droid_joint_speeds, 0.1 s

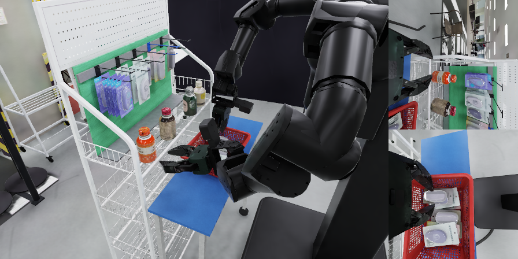R joints -79 -19 129 -92 20 -2 52, 362 -70 -42, 4 -7 -100, 6 100 -7, 56. L joints -2 72 -68 -110 50 -34 47, 416 315 86, 96 0 -29, 0 -100 0, 54. Camera 50 872 618, 36 -76 -54, -91 -42 0

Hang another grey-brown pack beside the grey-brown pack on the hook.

[0.31, 0.04, -0.13, 0.30, 0.25, -0.12, 0.00, 0.37, 0.00, 0.00, 0.00, 0.00, 0.00, 0.00, 0.00, 0.39]
